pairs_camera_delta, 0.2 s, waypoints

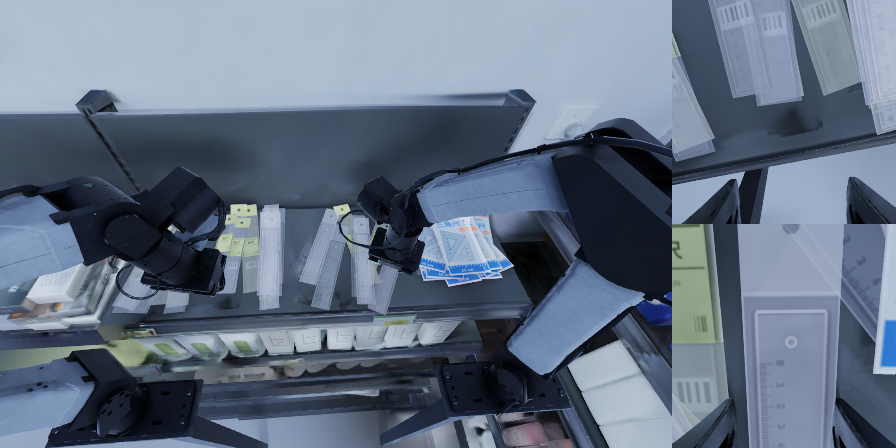R 124 90 658, 2 48 88, 93 32 -20, 47. L -232 102 509, 0 45 90, 99 10 -5, 55. Camera 573, 3 -64 -77

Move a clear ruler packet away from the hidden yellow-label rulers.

R: position x=+4 y=+8 z=+3 rotation rx=-0.5 ry=+0.4 rz=-0.2 grip=-12 | L: position x=+0 y=+0 z=+0 rotation rx=-0.1 ry=+0.0 rz=+0.0 grip=+1
